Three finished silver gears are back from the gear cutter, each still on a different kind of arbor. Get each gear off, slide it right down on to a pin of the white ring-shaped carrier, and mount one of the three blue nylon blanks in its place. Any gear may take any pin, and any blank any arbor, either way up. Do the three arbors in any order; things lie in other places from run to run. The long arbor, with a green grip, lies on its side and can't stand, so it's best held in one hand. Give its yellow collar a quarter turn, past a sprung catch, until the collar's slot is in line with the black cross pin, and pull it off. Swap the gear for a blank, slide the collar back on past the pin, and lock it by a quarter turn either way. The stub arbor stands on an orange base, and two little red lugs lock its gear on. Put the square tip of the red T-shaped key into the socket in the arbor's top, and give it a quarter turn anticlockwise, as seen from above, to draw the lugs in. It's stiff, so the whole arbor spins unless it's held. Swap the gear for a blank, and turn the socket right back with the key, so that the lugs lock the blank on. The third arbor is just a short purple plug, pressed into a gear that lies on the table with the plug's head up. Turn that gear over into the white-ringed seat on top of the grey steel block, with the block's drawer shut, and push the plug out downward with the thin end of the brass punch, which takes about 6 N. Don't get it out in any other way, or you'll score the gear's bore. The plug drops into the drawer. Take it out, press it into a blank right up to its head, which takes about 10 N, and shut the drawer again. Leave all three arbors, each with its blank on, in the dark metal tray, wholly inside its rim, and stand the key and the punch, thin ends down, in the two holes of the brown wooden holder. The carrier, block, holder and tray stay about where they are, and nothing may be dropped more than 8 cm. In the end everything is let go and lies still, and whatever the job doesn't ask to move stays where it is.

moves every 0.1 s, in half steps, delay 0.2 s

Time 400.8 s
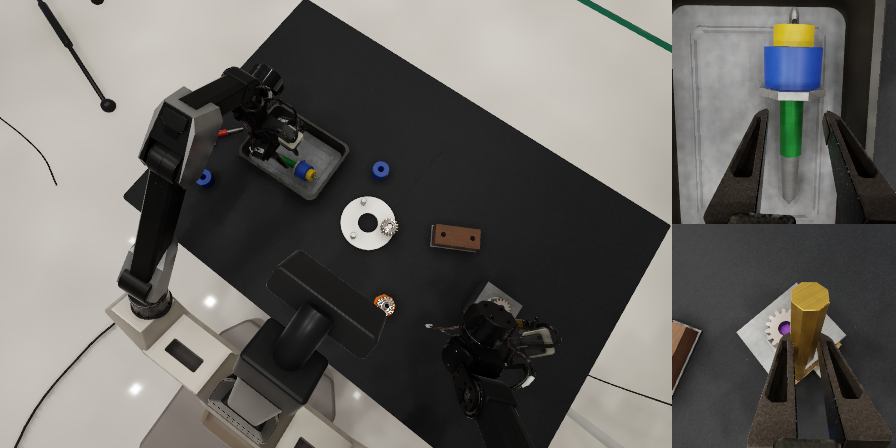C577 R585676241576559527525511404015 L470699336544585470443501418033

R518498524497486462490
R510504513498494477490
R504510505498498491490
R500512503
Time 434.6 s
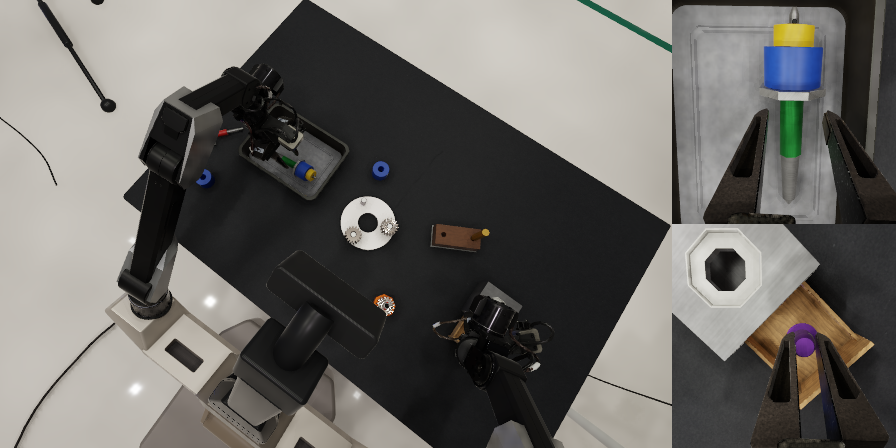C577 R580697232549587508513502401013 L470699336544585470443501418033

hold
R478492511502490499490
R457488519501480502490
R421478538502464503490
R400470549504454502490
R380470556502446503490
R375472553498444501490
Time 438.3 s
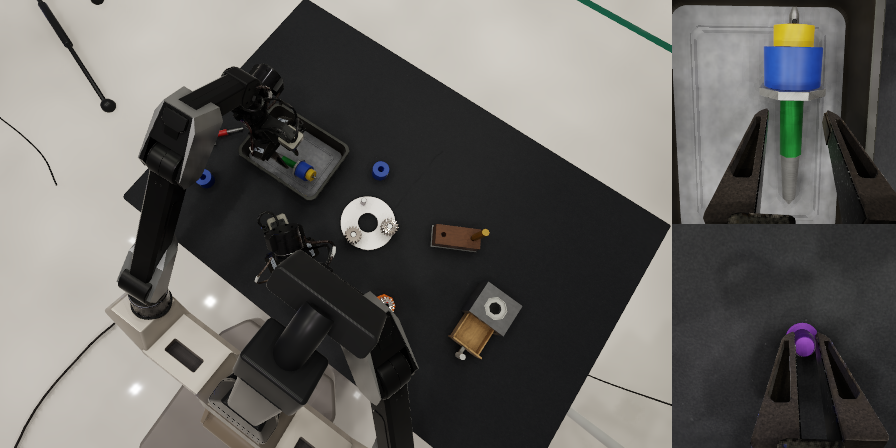C577 R468711285479586547592501538013 L470699336544585470443501418033

R502502499499500498514 L476496498498496501524
R502502499499500498514 L454492495498494501524
R502502499499500498511 L414484489497488500516
R500496503 L392472485498486497500
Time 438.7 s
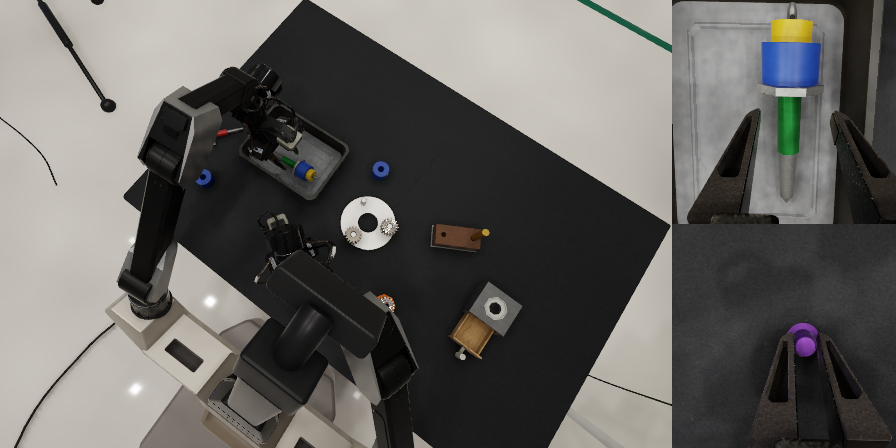C577 R468711285479586546592501538020 L468699336544585470444500417049

R498468507504500502500 L368478483496482495500
R496442511505500504500 L364488481496482495500
R499442506504502502500 L362506478494482495500
R507450502 L367518479491482492500
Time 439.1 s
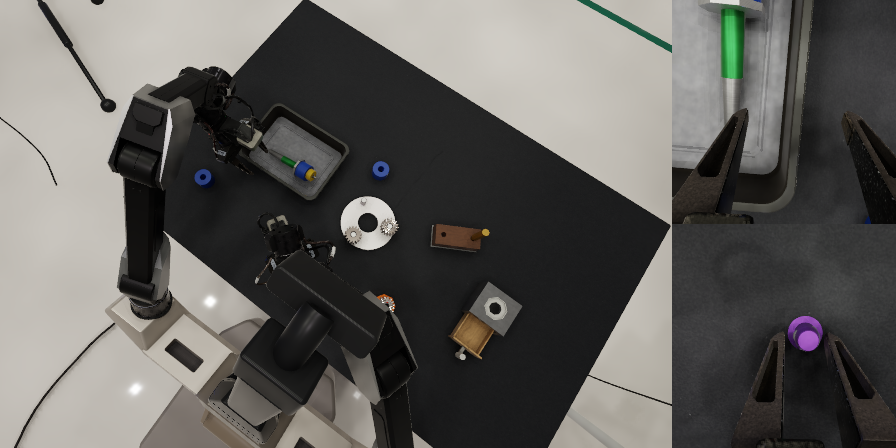C577 R468711284480587545592501540026 L447696333549582472450500413058

R523468488500506500500 L377532479490482493500
R537476480499510498500 L386544477488480494500
R567464460500516497507 L416538480491488494500
R590452443502522499507 L442530486494494495500
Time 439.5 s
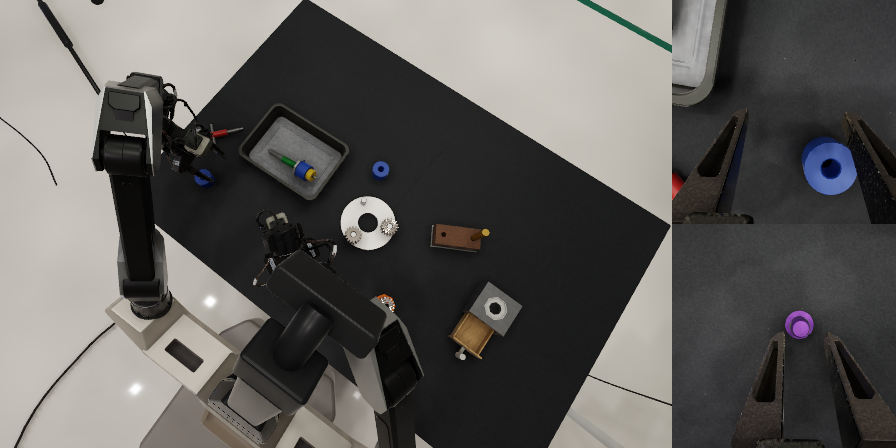C577 R470704283480587546593501537026 L422699330556579475457502410058

R613438434503530500500 L472516493495498496500
R623430434505536504500 L489508496
R629436429507538502500
R634446426506538501500
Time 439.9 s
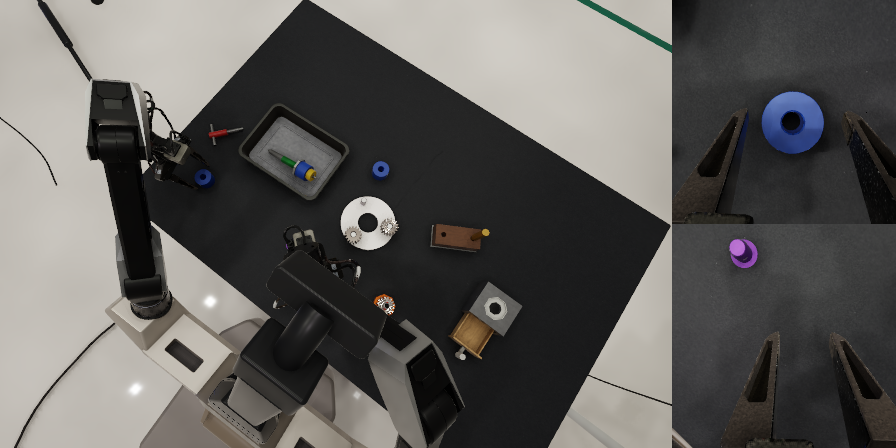C577 R486698271489588546598500522032 L412703327559577474460500408058

R634460423504540499500
R636468422506542501500
R632476420506540501500
R634480418506542501500
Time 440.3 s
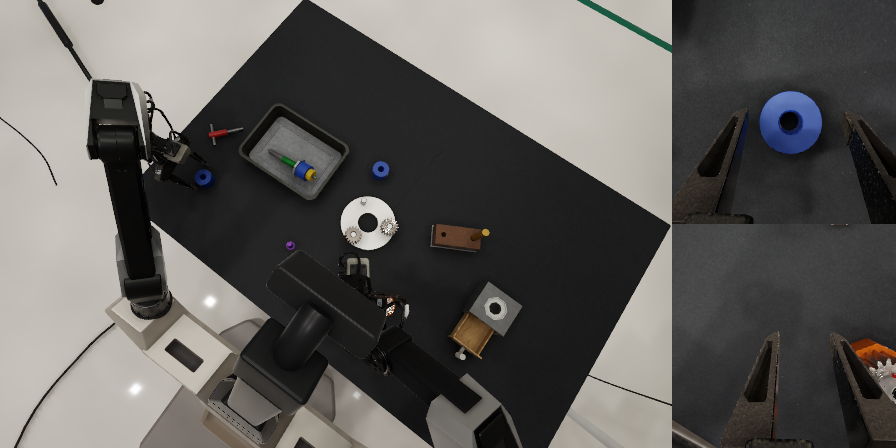C577 R510692257502588548600500496032 L412704327559576474461499408058

R632490417504542499500
R633500414504542499500
R628514410502542499500
R627524409500542497500
